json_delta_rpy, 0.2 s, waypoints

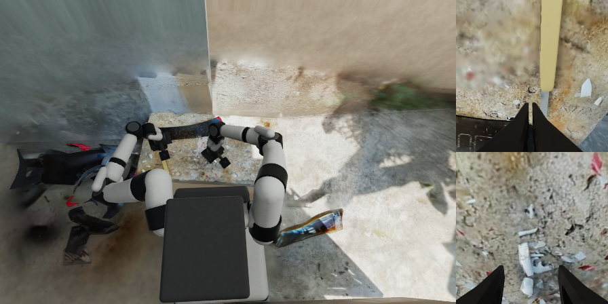R 383 18 28, -1 1 -100, -65 76 1, 43. L 421 268 85, 0 3 -100, -33 94 3, 3. Camera -180 -23 1201, 46 -3 -89, -4 -100 1

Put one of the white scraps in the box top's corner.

{"right": {"position": {"x": 0.8, "y": -2.3, "z": -0.8}, "rotation": {"roll": -0.1, "pitch": -0.1, "yaw": -0.1}}, "left": {"position": {"x": 0.1, "y": 0.1, "z": 0.2}, "grip": 0.04}}
